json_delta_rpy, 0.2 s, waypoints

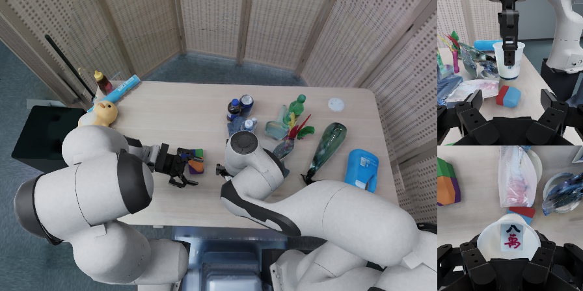R 299 4 163, 0 0 -100, -5 -100 0, 61. L 308 138 153, -10 -96 -27, -99 11 1, 80. Camera 39 54 1104, 37 2 -93, 8 -100 1

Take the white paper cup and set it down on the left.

{"right": {"position": {"x": -0.3, "y": 15.7, "z": 0.4}, "rotation": {"roll": 0.0, "pitch": 0.1, "yaw": -0.4}}, "left": {"position": {"x": -0.4, "y": -11.3, "z": -3.6}, "rotation": {"roll": 0.2, "pitch": -0.5, "yaw": 0.6}}}
